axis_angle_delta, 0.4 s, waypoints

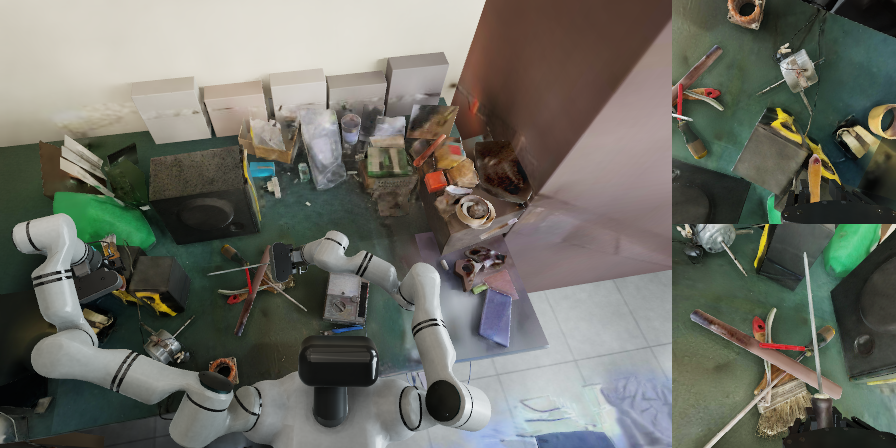R 429 144 124, 29 46 -84, 90 16 40, 23. L 318 548 276, 18 9 -98, -48 88 -1, 30. Camera -98 2 1243, 51 -1 -86, 0 -100 1

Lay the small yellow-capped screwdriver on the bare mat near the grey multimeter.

right position: -3.5 -8.6 -0.3; rotation: 0.03 0.30 -0.95 24.6; gripper: 0.0
left position: 3.5 -9.9 -3.6; rotation: -0.43 0.29 -0.86 10.5; gripper: 2.9
